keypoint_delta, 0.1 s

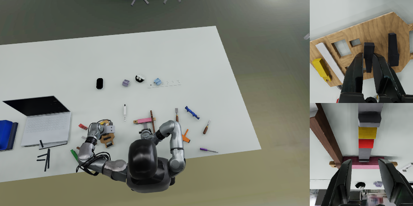R -64 1034 217, -7 87 50, -99 1 -15, 37. L -348 1059 201, 4 100 0, 11 0 -99, 13. Camera 1083, 0 93 38, 100 0 0

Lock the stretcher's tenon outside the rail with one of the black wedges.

R508482518465506491494503484 L504476498498501520501499495
